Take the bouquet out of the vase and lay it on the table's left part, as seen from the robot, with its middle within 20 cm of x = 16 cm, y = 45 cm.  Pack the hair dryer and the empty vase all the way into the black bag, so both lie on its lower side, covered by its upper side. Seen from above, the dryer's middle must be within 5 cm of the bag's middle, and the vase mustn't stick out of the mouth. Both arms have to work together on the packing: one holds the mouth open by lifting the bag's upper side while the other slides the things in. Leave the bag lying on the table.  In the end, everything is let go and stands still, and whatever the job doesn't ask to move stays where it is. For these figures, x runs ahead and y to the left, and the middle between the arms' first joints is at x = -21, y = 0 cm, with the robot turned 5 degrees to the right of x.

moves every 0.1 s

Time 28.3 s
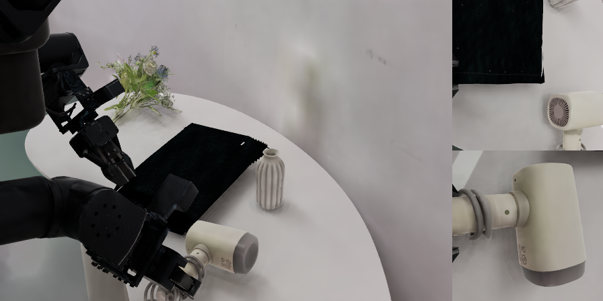C529 R481675448536582544579499439044e407581382 L452661510558575470453501412017e360599577

R451505516500499502490
R451506519
R451505521
R450505521501499502490
R451505521
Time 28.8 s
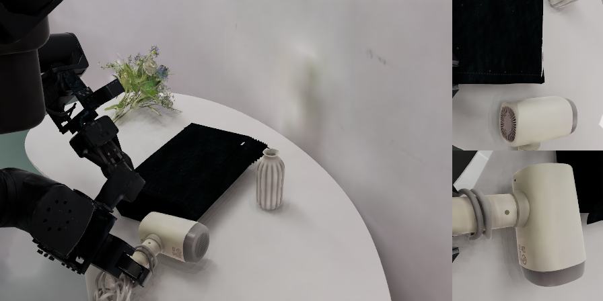C529 R462676457535582545580499440044e398577384 L452661510558575470453501412017e360599577

R451506520
R451506520499499502490
R452505521
R466504522
R479504523
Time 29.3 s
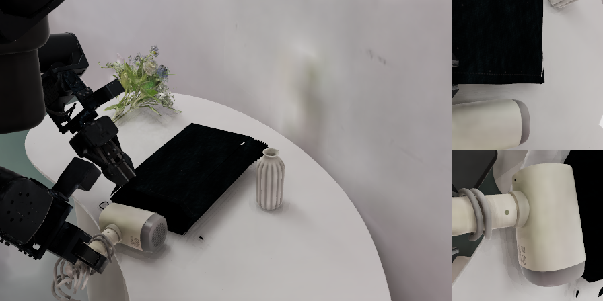C529 R441678469533583545581500441044e391577389 L452661510558575470453501412017e360599577

R497503523
R507501524
R512500525
R513499528
R514499530
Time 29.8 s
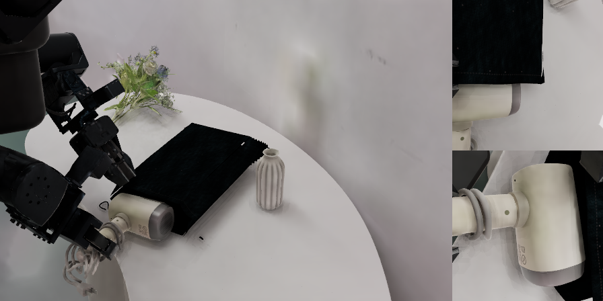C529 R444679480533583544581500441044e392585396 L452661510558575470453501412017e360599577

R515499532
R515500534e515526519
R515500535e518526520
R510500522e516517510 Le501501499
R504499510e512508500 Le501501499
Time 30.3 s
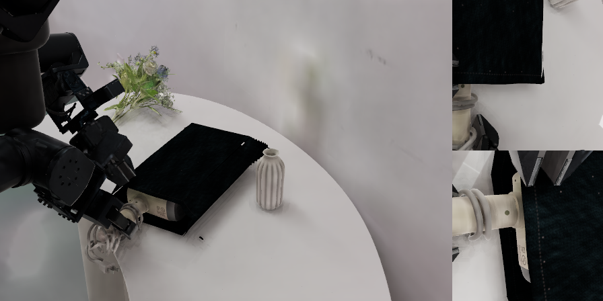C529 R451679494533583545581500441044e398596404 L452661510558575470453501412017e359599577

R499502500e511503494 Le501501499
R504502512
R504502512e512510506 Le501501500
R503499509e512506500 Le501501500
Re512503494 Le501501499
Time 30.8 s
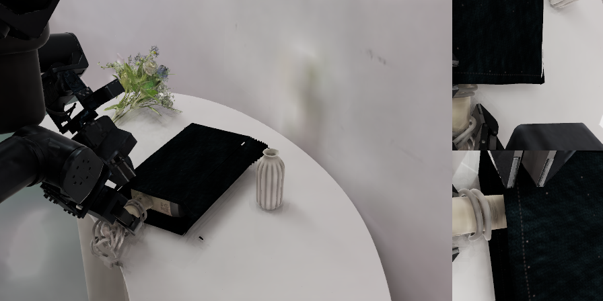C529 R452679497533583545581500441044e404599404 L452661510558576470453501412017e359599577

R499502499e511502494 Le501501499
R499502499e511502494 Le501501500
R505501513
R509501521
R508499518e513510510 Le501501500
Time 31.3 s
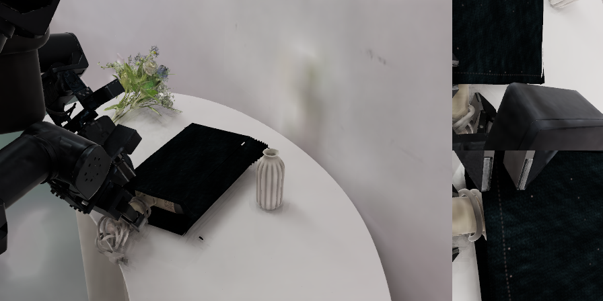C529 R454679502533583545581500441044e408602406 L452661510558576470453501412017e359599577

R507500514
R505502511
R506500511
R502501505500500500524
R500501502500500500524
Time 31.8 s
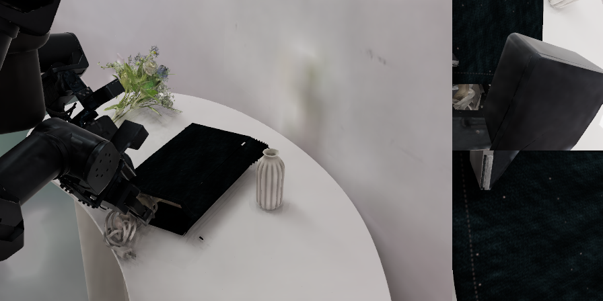C529 R457679506533583546581500441053e411605410 L452661510558575470453501412017e360599577

R498501500500500501522e508501496
R498502499500500501507e508501496
R500502497
R498502498
R498502498
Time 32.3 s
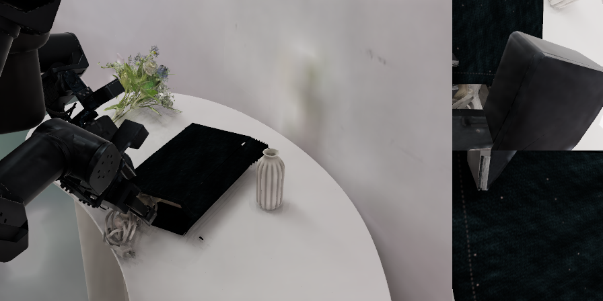C529 R457679506533582546581500441067e413605409 L452661510558575470453501412017e360599577

R498501499
hold
hold
hold
hold
R498493497502499498500
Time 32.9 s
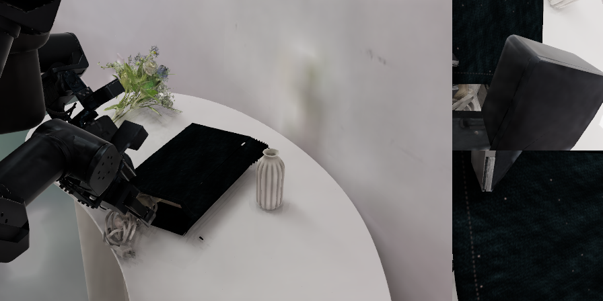C529 R456680506533583546581500441067e413605409 L452661510558575470453501412017e360599577

R496487493504498497500
R490478485507496495500
R486471480509495494500
R481473474510494494494
R480478473512494494494
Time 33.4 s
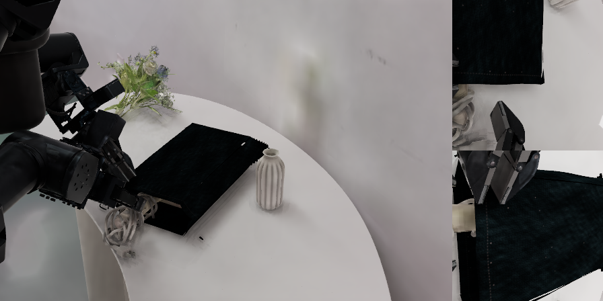C529 R453665499539568562585500447064e413594391 L452661510558575470453501411017e360599577

R478489466513495493478
R476498462513495492481
R476510462512496493474
R480515467511497494484
R486525477510498494487
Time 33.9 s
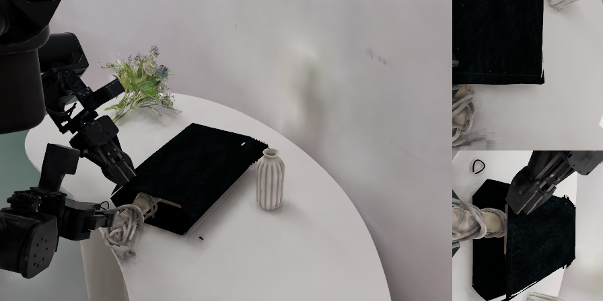C529 R445663486543545578588500452034e416582379 L452661510558575470453501411017e360599577

R490531486509499495495
R497527499507500496500
R502520507506500496500
R506510514506500497500
R508506517504500498500
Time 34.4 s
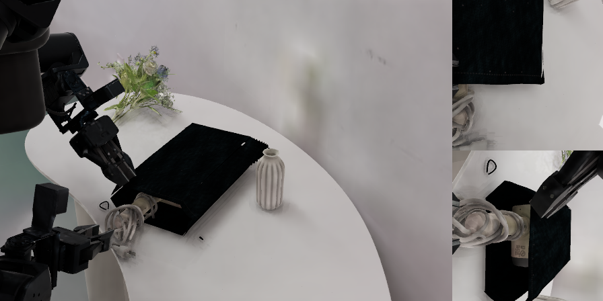C529 R444674485545531584588500453029e414593390 L452661510558575470453501411017e360599577

R509502519504500498500
R508501519504499498500
R508501519503499498500
R509501519
R508500519502500499500
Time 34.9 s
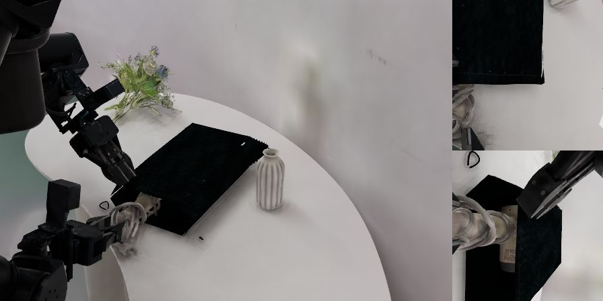C529 R448675494545525585588500453029e415599396 L452661510558575470453501412017e360599577

R509500519
R509501519502500499500
R509501518
R509501518
R509501519501500500500
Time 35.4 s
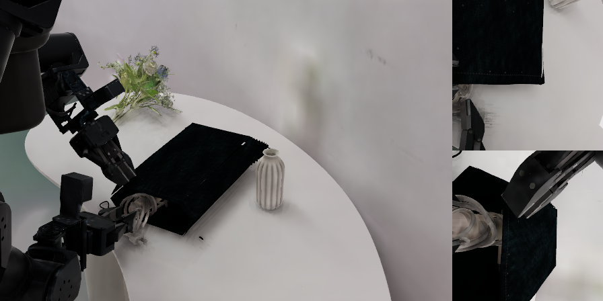C529 R452675502546523586588500453029e416602402 L452661511558575470454501411017e360599577

R509501519e499508515
R509501518501500499500
R509501518
R509501518501500499500
R508501519501499499500
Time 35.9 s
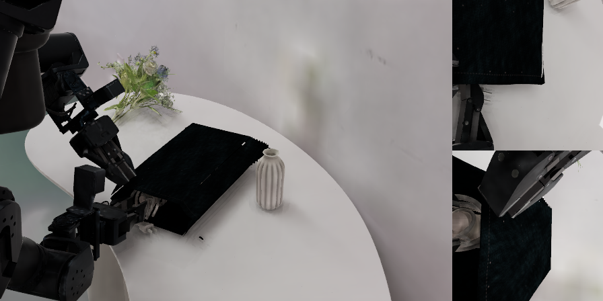C529 R456675511546521586588500453029e417606408 L452661511558576470453501411017e360599577

R507501519501498499500
R507500519501498500500
R506500519501498500500
R506501520501498500500
R505501520501497500500
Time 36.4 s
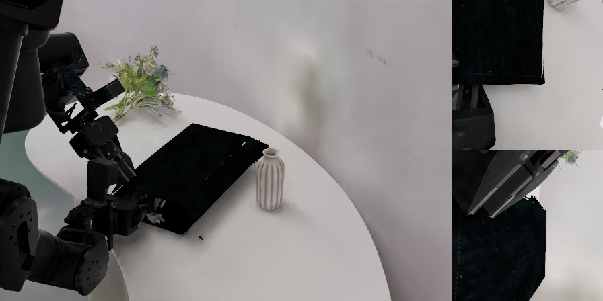C529 R460675519544519588590500455029e420609413 L452661511558576470453501411017e360599577

R503501516e513505509
R502501513e512504506
R499501508
R497501503
R496502501
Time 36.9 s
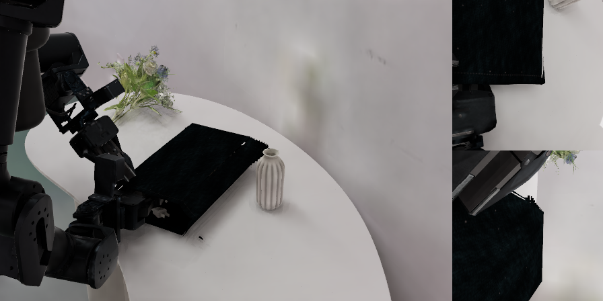C529 R462675523543518589590500457030e423610415 L452661511558576470453501412017e360599577

R496502501
R496502501
R496502501
R497501501
R497501501
R497501501
R497501501
R497501501
R497501501
R497501501
R493501493
R489500484498500501500
R484499468496501501500
R483496458496503501500
R482497452496503502500
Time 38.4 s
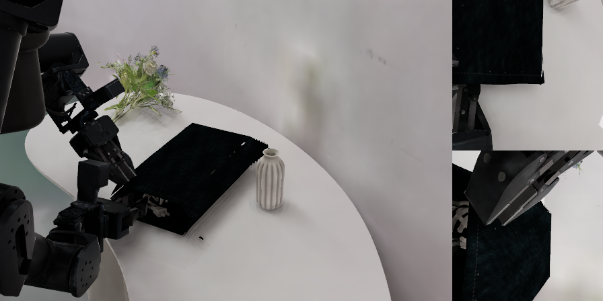C529 R455675511543523587590500456029e421605405 L452661510558575470453501411017e360599577

R482497453495502503500
R495490457491499502504
R507483461487496501500
R524470466483492500514
R533464470479489501512
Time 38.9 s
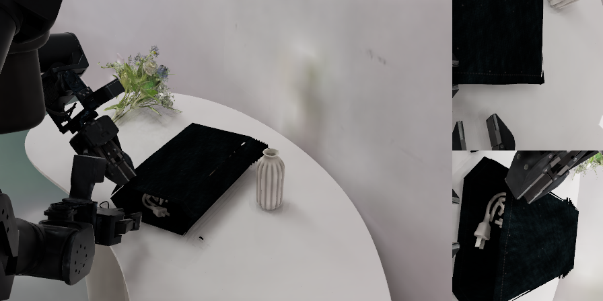C529 R457669492536546581593494463038e425590384 L452661510558575470453501411017e360599577

R539458475479487500518
R539459478480487499512
R541464490479487499515
R543468503480488499510
R549470523482490498511e537534533
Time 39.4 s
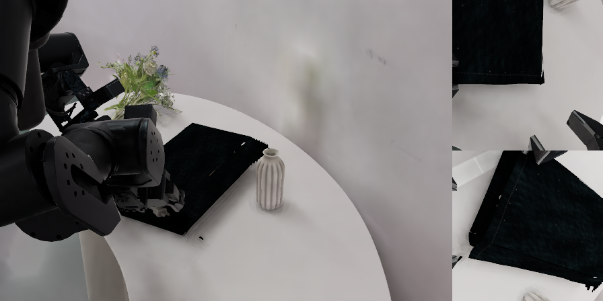C529 R473657483516578560599489489060e449580377 L452661510558575470453501411017e360599577

R552475536482491497507e548551558
R553475550484492497508
R556475554483491497506
R557477555481490497508
R560477555479490497506e609452603
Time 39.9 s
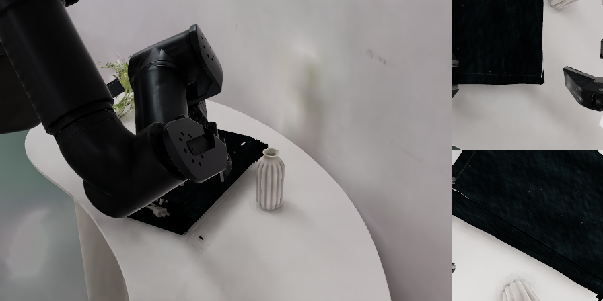C529 R490653499505594534599492506072e477591411 L452661510558575470453501411017e360599577

R562476554477490497508e603421607
R573473551473490495506e585406614
R579470553471490494508e561397623
R580469554471490494506e532396627
R571471544477492493506e507416606
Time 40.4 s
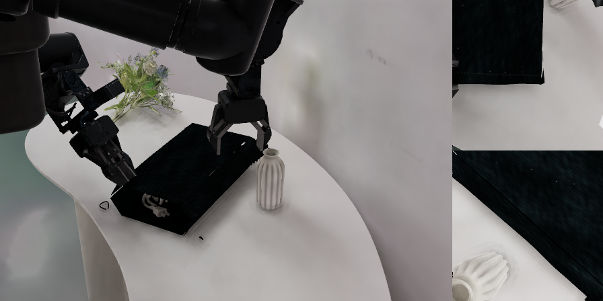C529 R511649519497600497597503524083e503564453 L452661510558575470453501411017e360599577

R559473533484494491500e489445577
R531484516493497494500
R509495506498498498500
R502499502
R501499503
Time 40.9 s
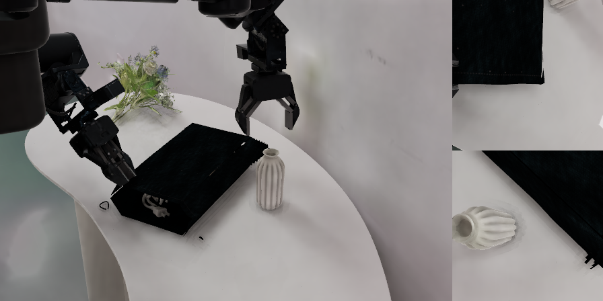C529 R522644524503599486596501528085e501551470 L452661510558575470453501411017e360599577

R500498503
R500499502
R500499502
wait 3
R500506499
R501512498
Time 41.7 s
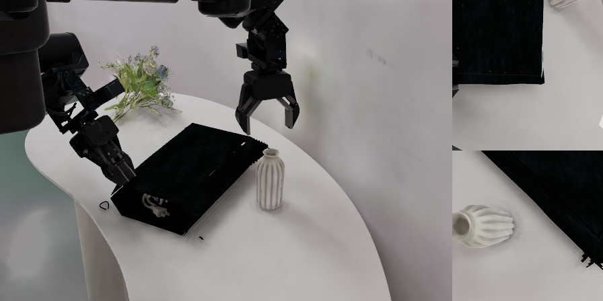C529 R522644525504599487596500529085e500552470 L452661510558575470453501411017e360599577

R502523496
R503531494
R501533493
R500531494
R499526495
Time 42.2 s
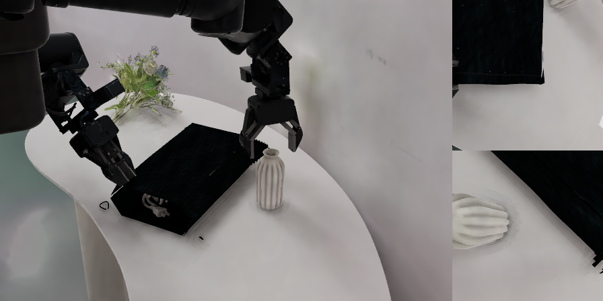C529 R524657523504599487596500528085e498559471 L452661510558575470453501411017e360599577

R498522496e494519499
R499515497e495516498
R495513497
R497507498
R498503499
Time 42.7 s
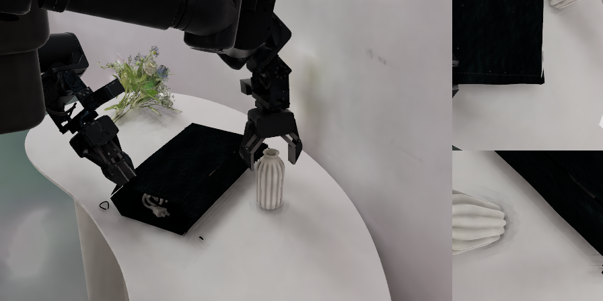C529 R524663522504599487596500528085e496564471 L452661510558575470453501411017e360599577

hold
hold
hold
R499501500500500500460
R500500500500500500460
R500500500500500500460
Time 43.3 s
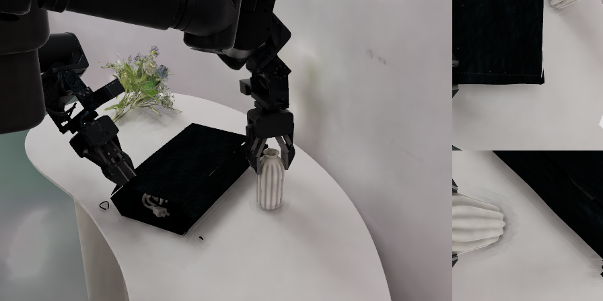C529 R524663522504599487596500528054e496564471 L452661510558575470453501411017e360599577

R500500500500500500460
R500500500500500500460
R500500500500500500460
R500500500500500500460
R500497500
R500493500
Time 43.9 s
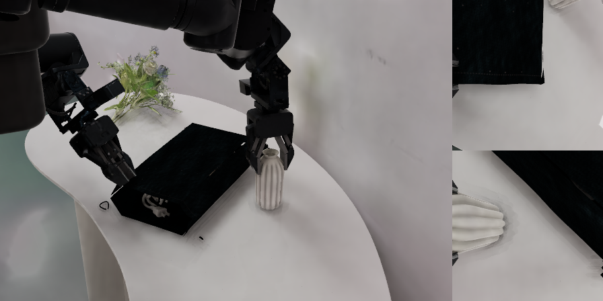C529 R524663522504599486596501528053e497564471 L452661510558575470453501411017e360599577

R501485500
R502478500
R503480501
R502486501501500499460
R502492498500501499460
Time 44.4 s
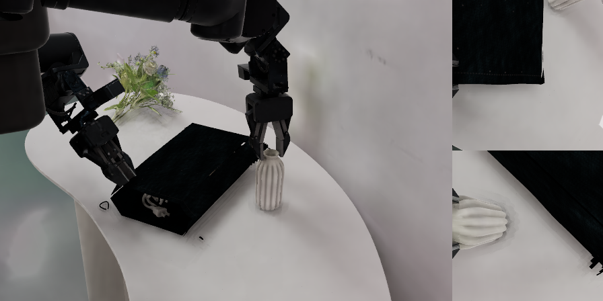C529 R524655523504599487596500529036e499560469 L452661510558575470453501411017e360599577

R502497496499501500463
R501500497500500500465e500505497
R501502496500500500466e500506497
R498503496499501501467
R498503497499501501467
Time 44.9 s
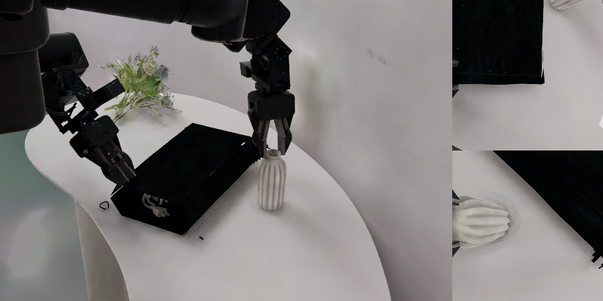C529 R525653523505599488596499528033e499560468 L452661510558575470453501411017e360599577

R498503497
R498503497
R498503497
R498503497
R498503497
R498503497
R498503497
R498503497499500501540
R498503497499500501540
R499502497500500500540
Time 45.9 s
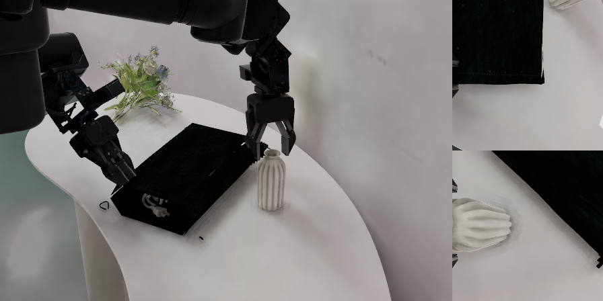C529 R524655522504599486596500528063e499560468 L452661510558575470453501411017e360599577

R500498501501500500529
R500499501500500500515
R500499501500500500507
hold
hold
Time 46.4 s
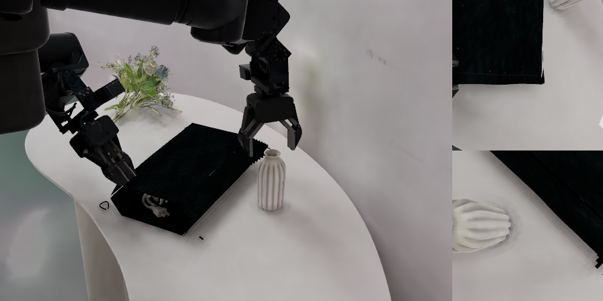C529 R524654522504599487596500528085e499561468 L452661510558575470453501411017e360599577

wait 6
R501504500
R501508500
R500516499
R499522499
R499522498
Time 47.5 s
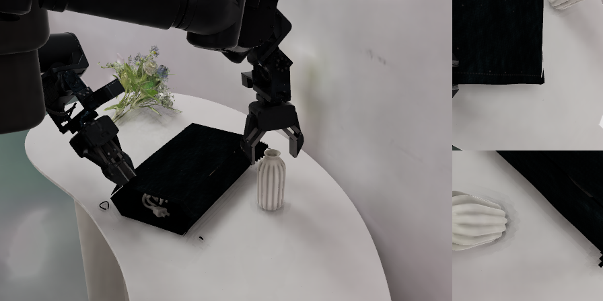C529 R525659522504599487596500528085e498563469 L452661510558575470453501411017e360599577

R498520498
R498515499
R498511499
R498506499
R498503499e498506498
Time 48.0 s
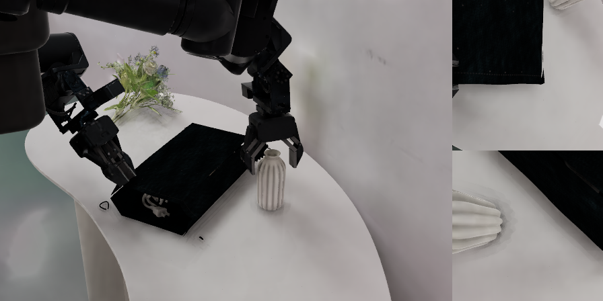C529 R525665522505599487596499528085e496567470 L452661510558575470453501411017e360599577

R499502500
R496503500
R497502499
R498501500
hold
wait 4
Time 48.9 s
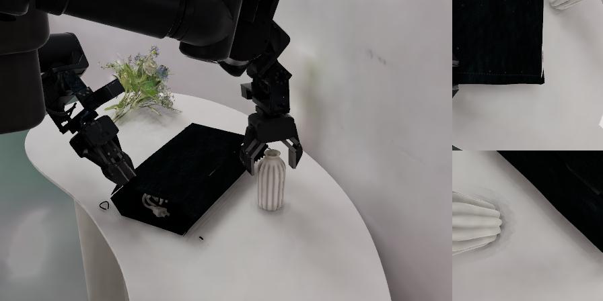C529 R525665522504599487596500528085e495568470 L452661510558575470453501411017e360599577

R500500500500500500460
R500500500500500500460
R500500500500500500460
R500500500500500500460
R500500500500500500460
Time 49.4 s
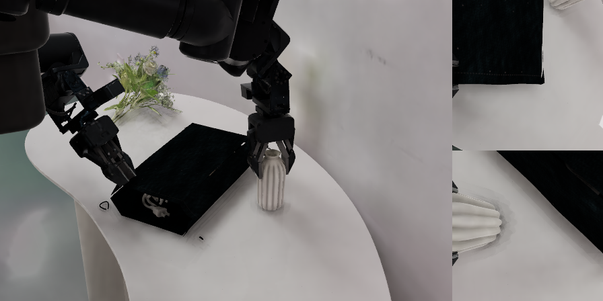C529 R525665522504599487596500528052e495568470 L452661510558575470453501411017e360599577

R500500500500500500460
R500500500500500500460
R500497500
R500493500
R501485500
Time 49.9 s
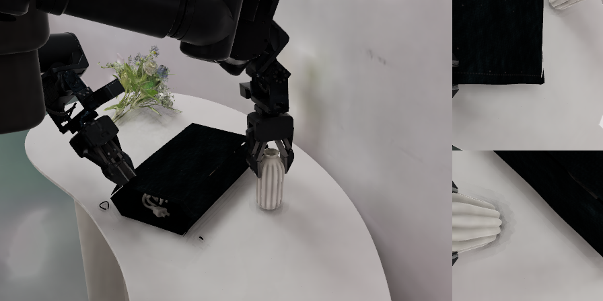C529 R524665522504599487596500528052e496567470 L452661510558575470453501411017e360599577

R503478500
R503480501
R503485501
R502492500
R502496500
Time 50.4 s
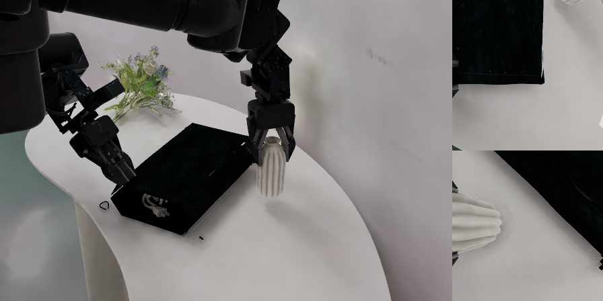C529 R524658522504599487596500528052e498563468 L452661510558575470453501411017e360599577

R501498500
hold
hold
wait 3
R495500489504502499490
R490500479508503499490
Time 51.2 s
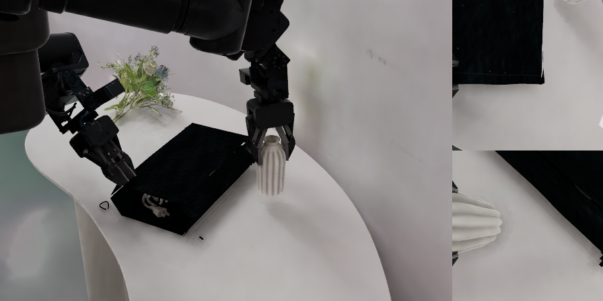C529 R524657520506599491596497527052e499565461 L452661510558575470453501411017e360599577

R480503462513506500490
R473503452517508499490
R468504444519509500490
R467505444519509500490
R467506443518509500490
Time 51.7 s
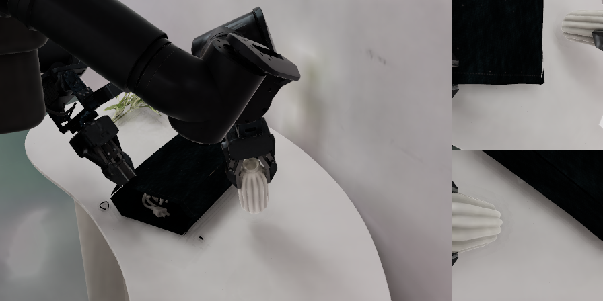C529 R512656498512597521598486511052e495575418 L452661510558575470453501411017e360599577

R467506443518509500490
R466506443518510500490
R464507443518510499490
R460511449519510499490
R454515453521511500490
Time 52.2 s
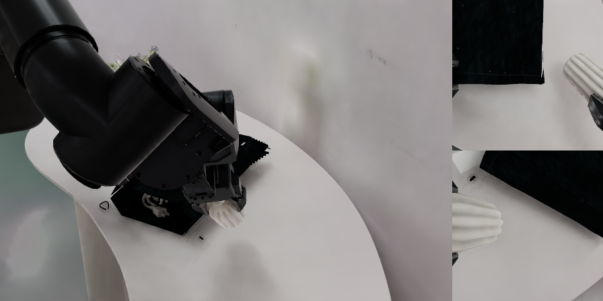C529 R498656477524580555597480487052e474566380 L452661510558575470453501411017e360599577

R449520461522511500490
R462518472513508501490
R457519476514508502490
R456514486524511498490
R442525482525512500490
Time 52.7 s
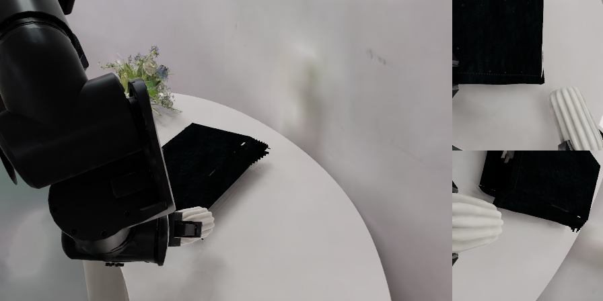C529 R480661468540552576591484463052e462566374 L452661510558575470453501411017e360599577

R444527491522511501490
R450526500520510501490
R458522511518508500490
R462522517515507500490e453551531
R476516522511505500490e463538528
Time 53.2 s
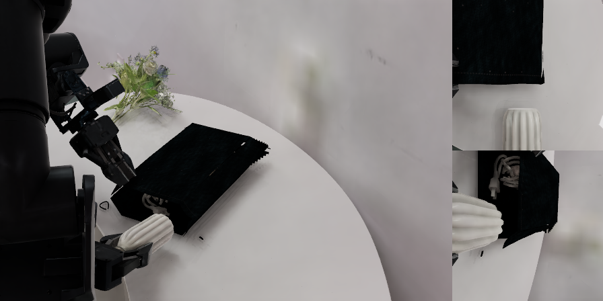C529 R461671471552525582585497447052e445591385 L452661510558575470453501411017e360599577

R487512521507504500490
R500505523504502500490
R508501525
R513498527
R513497528
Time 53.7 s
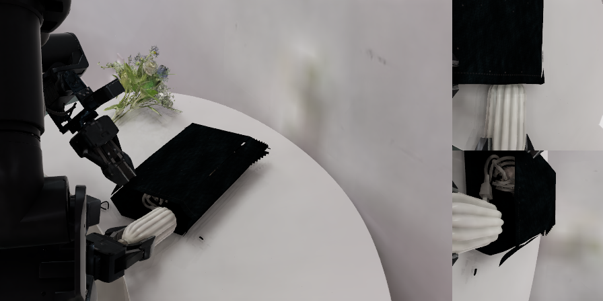C529 R462674483554522581583500445052e441598392 L452661510558575470453501411017e360599577

R514498530
R516498531
R517497533
R516497533
R516497534
